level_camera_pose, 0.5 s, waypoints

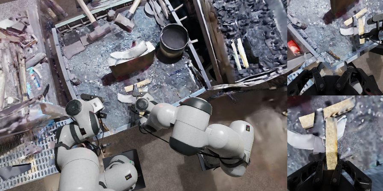R -18 1282 158, -3 100 10, 100 2 3, 41. L -288 1042 75, -1 100 -1, 98 0 -18, 84. Camera 1304, 0 98 18, 100 0 0
R495821289497600510600502503041 L428761269499600499598500482084

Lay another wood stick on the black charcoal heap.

R494794292501600500600499503001 L428761269499600499598500482083
